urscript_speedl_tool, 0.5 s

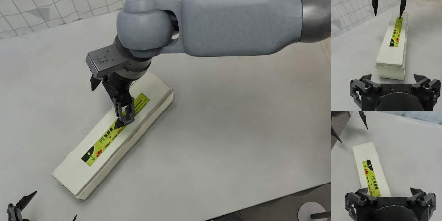R -139 885 266, -37 90 -22, -52 0 86, 102. L -239 927 66, 31 65 69, 87 11 -49, 102. Camera 1021, 0 96 29, 100 0 0

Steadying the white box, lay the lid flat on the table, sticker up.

speedl(in_tool([-0.010, -0.054, 0.006, 0.17, -0.43, -0.48]), a=5) # right
rq_move(0) # right
speedl(in_tool([-0.032, -0.003, 0.045, -0.07, 0.00, 0.07]), a=5) # left
rq_move(0) # left
